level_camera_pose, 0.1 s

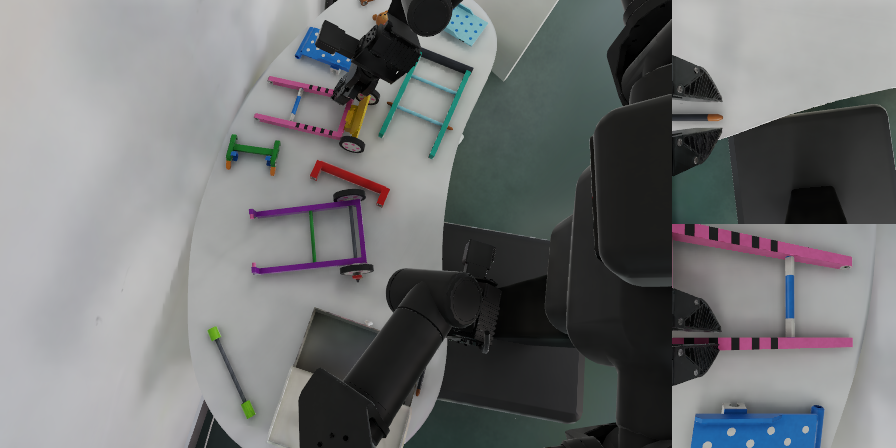R 6 932 544, -41 91 12, 29 0 96, 12. L 211 926 33, -1 100 1, 95 1 -30, 26. Camera 963, 0 97 24, 100 0 0
R502733386459591512529500596012 L553731258499600501595501470026

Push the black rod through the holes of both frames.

R502733386459591512529500596000 L553734258499600500595501470026
